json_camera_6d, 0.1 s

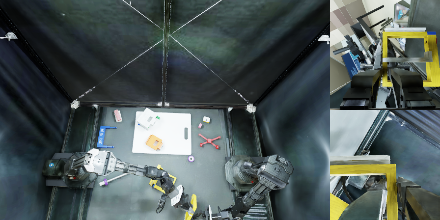R 119 533 982, -95 27 18, -14 14 -98, 9. L 128 478 974, 62 78 2, 15 -14 98, 9. Camera 1254, 3 -42 -91
{"right": {"position": [0.119, 0.533, 0.982], "rotation": [0.291, 0.952, 0.092, -0.144, 0.139, -0.980], "gripper": 0.009}, "left": {"position": [0.128, 0.478, 0.974], "rotation": [-0.770, 0.606, 0.198, 0.146, -0.135, 0.980], "gripper": 0.009}}

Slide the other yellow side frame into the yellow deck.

{"right": {"position": [0.122, 0.537, 0.982], "rotation": [0.299, 0.950, 0.092, -0.136, 0.138, -0.981], "gripper": 0.000}, "left": {"position": [0.128, 0.475, 0.967], "rotation": [-0.768, 0.610, 0.196, 0.142, -0.136, 0.980], "gripper": 0.025}}
